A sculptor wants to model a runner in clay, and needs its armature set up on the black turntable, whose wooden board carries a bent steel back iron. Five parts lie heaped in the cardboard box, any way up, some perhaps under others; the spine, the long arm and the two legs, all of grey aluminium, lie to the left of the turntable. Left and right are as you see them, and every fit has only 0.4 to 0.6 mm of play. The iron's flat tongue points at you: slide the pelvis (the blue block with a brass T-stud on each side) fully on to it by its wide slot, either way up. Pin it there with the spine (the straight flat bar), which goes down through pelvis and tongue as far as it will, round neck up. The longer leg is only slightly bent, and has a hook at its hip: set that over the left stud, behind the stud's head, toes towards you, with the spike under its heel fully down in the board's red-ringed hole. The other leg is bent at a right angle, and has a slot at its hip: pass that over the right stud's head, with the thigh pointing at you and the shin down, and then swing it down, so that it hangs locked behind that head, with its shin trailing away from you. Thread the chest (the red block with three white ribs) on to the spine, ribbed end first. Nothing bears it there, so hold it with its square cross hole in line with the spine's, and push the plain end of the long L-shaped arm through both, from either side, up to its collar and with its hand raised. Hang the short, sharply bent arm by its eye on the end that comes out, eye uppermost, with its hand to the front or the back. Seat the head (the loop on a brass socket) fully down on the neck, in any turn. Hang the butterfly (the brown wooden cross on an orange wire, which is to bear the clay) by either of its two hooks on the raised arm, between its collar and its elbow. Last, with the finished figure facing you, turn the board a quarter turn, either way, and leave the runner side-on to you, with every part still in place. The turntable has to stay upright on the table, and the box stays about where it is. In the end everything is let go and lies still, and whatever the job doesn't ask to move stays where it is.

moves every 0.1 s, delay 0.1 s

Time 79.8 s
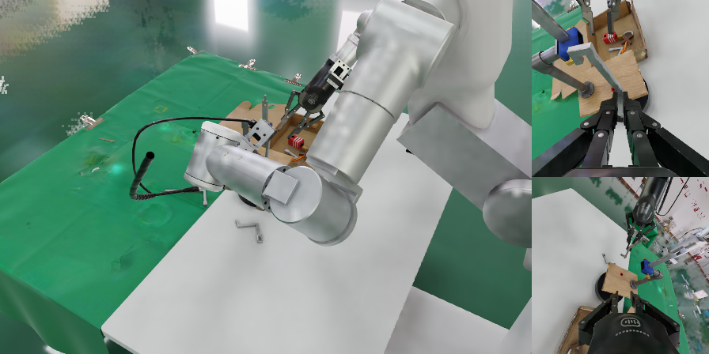C543 R516712524438570466422443525031e630619569 L500708488527565571427465559007e519632376

L508501514506490486495
L504505515506492489495
L500505516505494491495
L498504513503495493495
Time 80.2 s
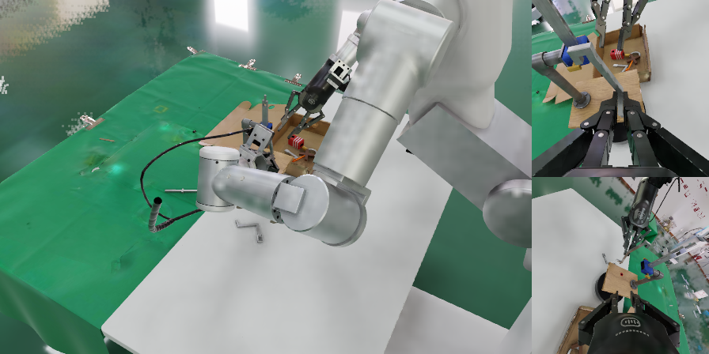C543 R516712524438570466422443525031e630619569 L504709493529553579415476547007e523637379

L496502511502497497495
L497502510
L496501510
L496501509
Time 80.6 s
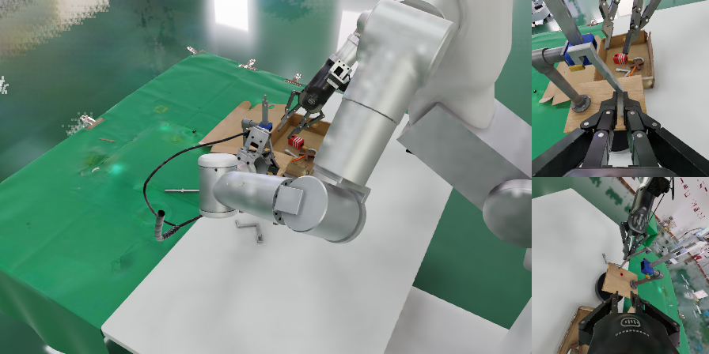C543 R516712524438570466422443525031e630619569 L504711497529550581413479544007e523640383

L496501509
L496502509
L496500507
L497499504
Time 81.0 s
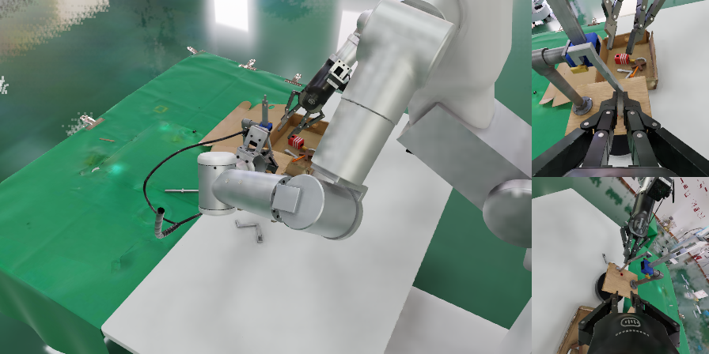C543 R516712524438570466422443525031e630619569 L503712499529550581413479544007e523641384

L498499503
L498499503
L498499502
L498499502
L498499502
L499499501
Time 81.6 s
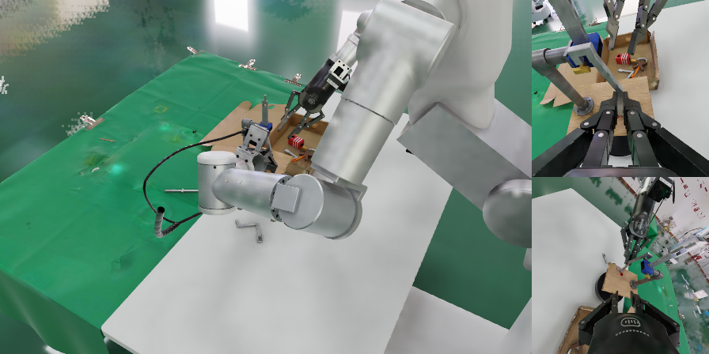C543 R516712524438570466422443525031e630619569 L503712500529550582413479544007e522641385

hold
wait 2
L500499502
L500498504
L499498505
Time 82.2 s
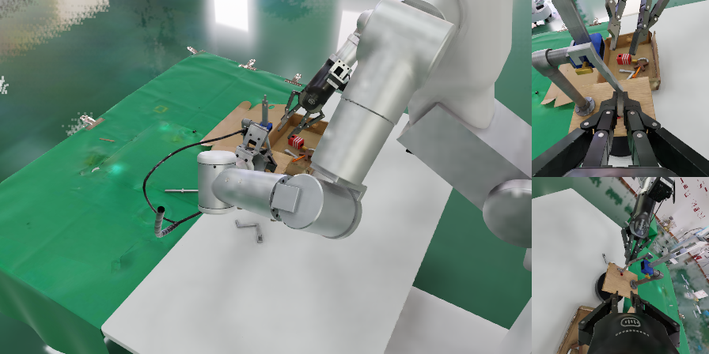C543 R516712524438570466422443525031e630619569 L502712501528550582413479544007e522642385

L498499505
L497501503
L498502501
L500503501
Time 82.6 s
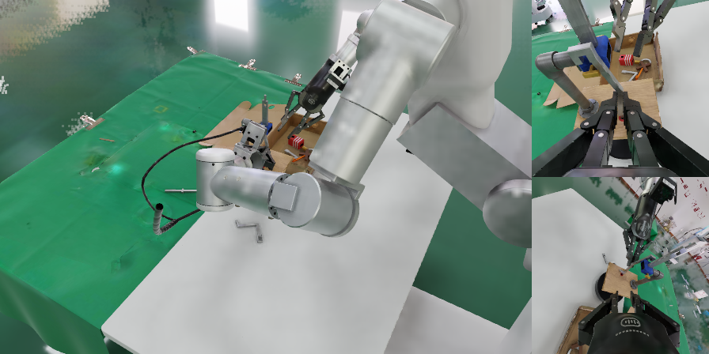C543 R516712524438570466422443525031e630619569 L501712502528550582413478543007e522642386

L501504500
L501505500
L501504500
L501504500
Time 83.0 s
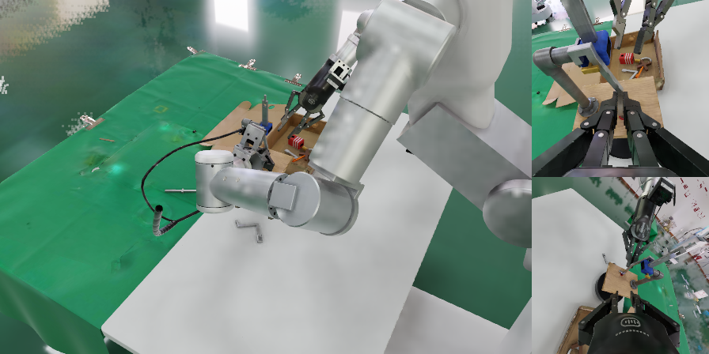C543 R516712524438570466422443525031e630619569 L501713502528550582413478543007e521642387

L501504500
L500505500
L500500500
hold
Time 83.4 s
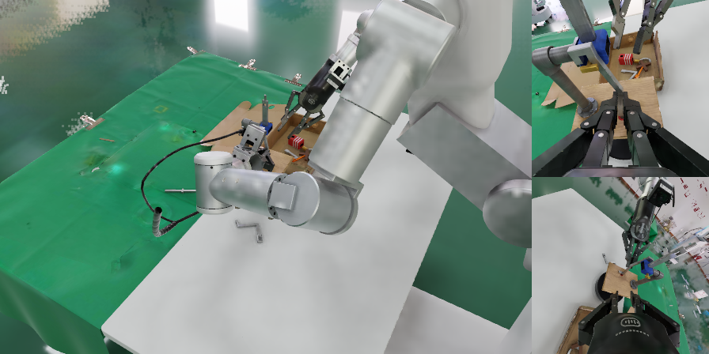C543 R516712524438570466422443525031e630619569 L501713502529550582413479544007e521643388

hold
hold
hold
L500502498
L500504496
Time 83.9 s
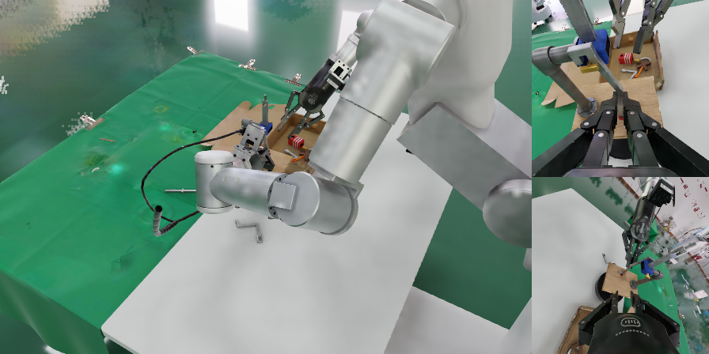C543 R516712524438570466422443525031e630619569 L501713502529550582413479544007e521643388

L501504496
L501503497
L501503497
L500503496
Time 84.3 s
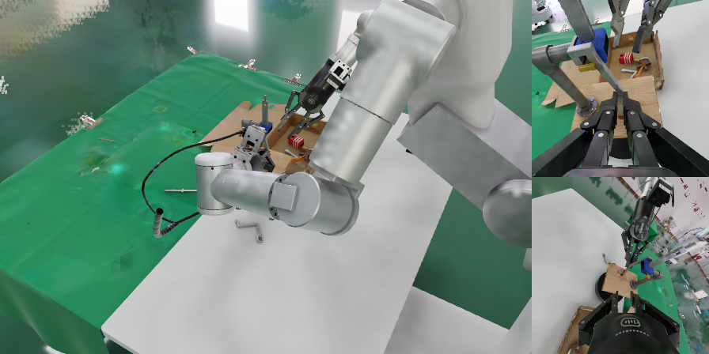C543 R516712524438570466422443525031e630619569 L501714502528550582413478544007e522643388

L500504496
L500505497
L500505497
L500504497
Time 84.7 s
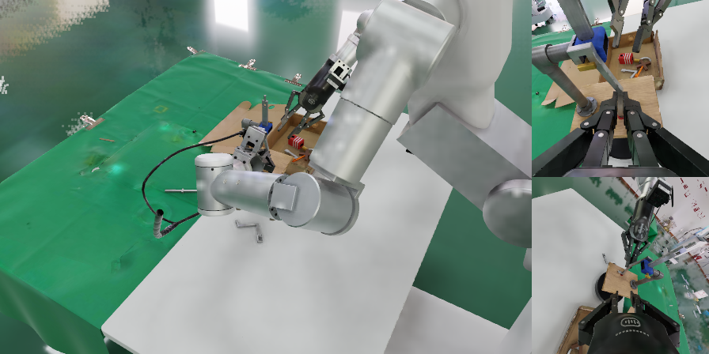C543 R516712524438570466422443525031e630619569 L501714502529549582413478544007e522643388

L500503496
L500503496
L500503497
L500503497
L500503497
L500503497
L500505498
L500507500500500500495
L500506500
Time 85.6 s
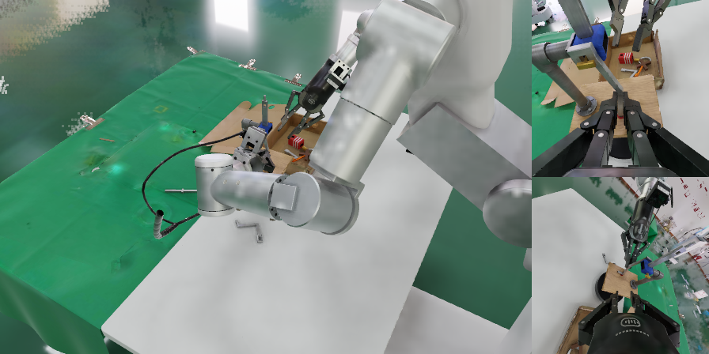C543 R516712524438570466422443525031e630619569 L501715502529549582413478544007e522643388

L500503499
L500502499
L500502499
L500502499
L500502499
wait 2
L500501499500500500515
L500501499501500500515
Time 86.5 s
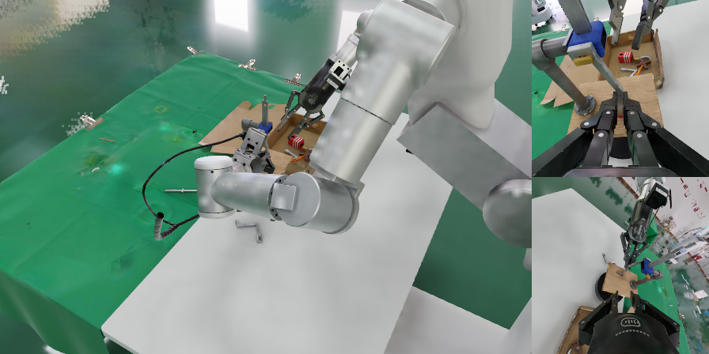C543 R516712524438570466422443525031e630620568 L501716502529549582413478544008e522643388

R501502491502496500494 L497495489501500500512
R502504482504491501494 L494486481
R501504471505487502500 L486486472499502507511
R501504469507485502500 L484489471498503512511
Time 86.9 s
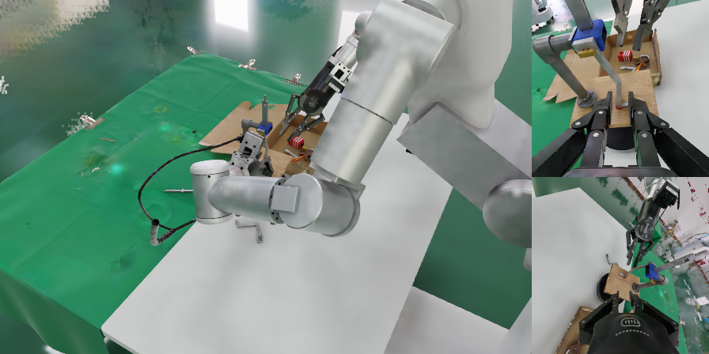C543 R517714519441572463420441514026e628622568 L498713495528550582414475544023e522641385

R499503468507484503500 L481497475497503515508
R497503469507483504500 L480505479497504517500
R495504472508484504500 L478510484497504517500
R494504474509484505500 L476514485496503517500
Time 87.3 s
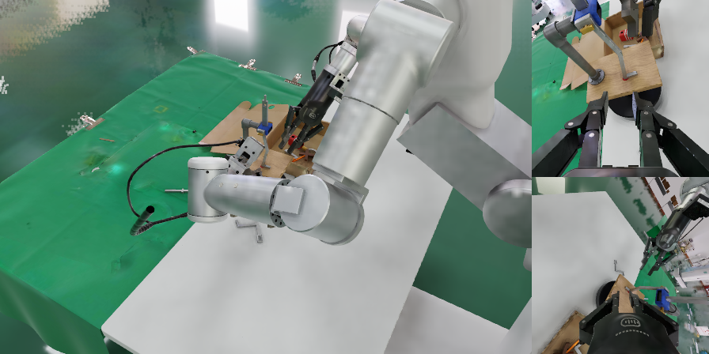C543 R516716508446574459423437488026e622626567 L490715486519560578424459550030e523636378

R492502474509484506500 L474516486496503517500
R491502475509485505500 L474517487496503517500
R490501476509485505500e483518489 L474518488496503517500
R489501476510485506500e484519487 L475518488496504517500
